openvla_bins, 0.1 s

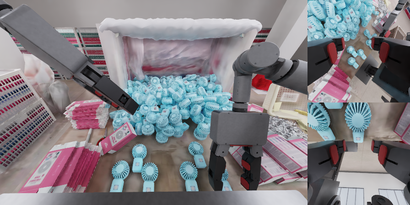R 296 316 396, -3 100 9, 100 2 1, 106. L -111 12 389, 58 57 58, 63 13 -76, 106. Base. Head 0 35. Camera 556, 0 -81 -58

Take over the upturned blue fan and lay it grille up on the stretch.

127 122 125 129 127 129 255 128 128 128 128 128 128 255 128 128 128 128 128
